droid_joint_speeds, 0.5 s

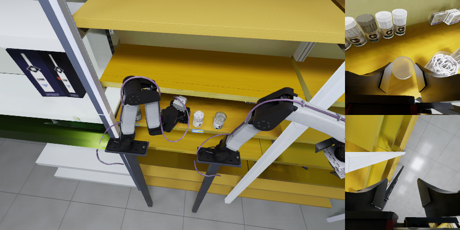R joints -106 102 95 -63 -26 -34, -51 -608 176, 34 -40 -85, -90 -42 -16, 78. L joints -68 106 15 80 -43 -9, 230 -42 60, 90 -41 -14, -42 -91 2, 58. Camera -421 -54 841, 61 8 -79, 12 -99 0

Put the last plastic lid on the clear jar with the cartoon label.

[0.00, 0.00, 0.00, 0.00, 0.00, 0.00, 0.10, -0.51, -0.46, 0.03, -0.57, -0.62, -0.21, 0.46]
